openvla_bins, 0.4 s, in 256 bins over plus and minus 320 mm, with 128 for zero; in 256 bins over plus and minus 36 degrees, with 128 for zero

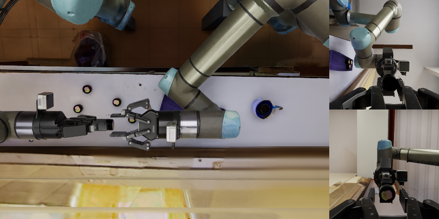R -131 41 658, -100 0 1, 0 -98 -22, 46. L -162 42 658, 100 0 -2, -2 21 -98, 29. Camera 848, -1 21 -98

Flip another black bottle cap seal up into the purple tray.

128 128 128 128 128 128 0 128 128 128 128 128 128 0
